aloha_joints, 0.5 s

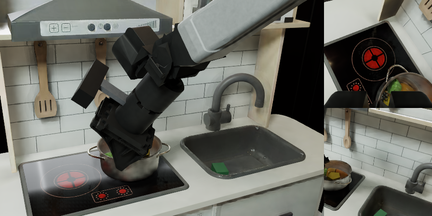R joints 20 106 67 -16 -13 -39, 404 164 46, 45 42 -79, 84 -50 21, 5. Camera -120 342 384, 83 -40 -38, -42 -91 4
[0.358, 1.846, 1.171, -0.276, -0.233, -0.675, 0.06]

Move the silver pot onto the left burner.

[0.428, 1.844, 1.296, -0.404, -0.185, -0.609, 0.00]
